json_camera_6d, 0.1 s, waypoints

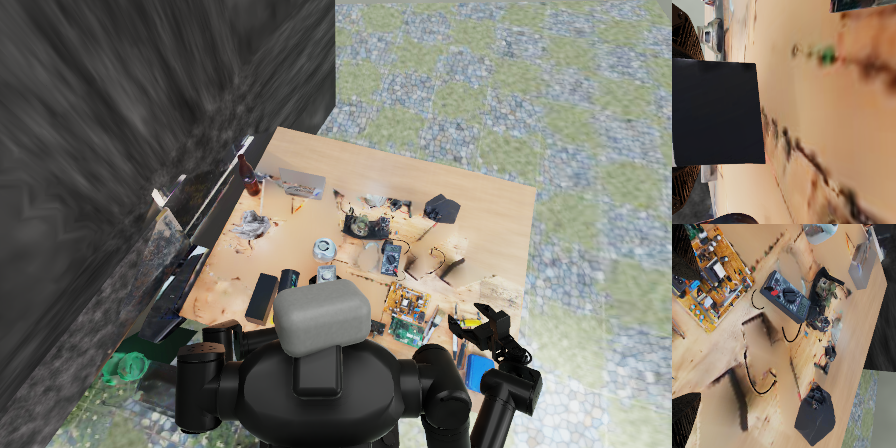R 412 279 1226, -31 -39 87, 92 -34 17, 92. L -36 198 1397, -2 -52 85, -100 -3 -4, 70. Camera 1394, 0 -46 -89
{"right": {"position": [0.412, 0.279, 1.226], "rotation": [-0.227, -0.853, -0.469, 0.924, -0.342, 0.173], "gripper": 0.092}, "left": {"position": [-0.036, 0.198, 1.397], "rotation": [-0.049, 0.853, 0.520, -0.999, -0.031, -0.042], "gripper": 0.070}}

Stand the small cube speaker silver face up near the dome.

{"right": {"position": [0.412, 0.279, 1.226], "rotation": [-0.227, -0.853, -0.469, 0.924, -0.342, 0.173], "gripper": 0.092}, "left": {"position": [-0.035, 0.206, 1.408], "rotation": [-0.087, 0.838, 0.539, -0.996, -0.073, -0.047], "gripper": 0.057}}
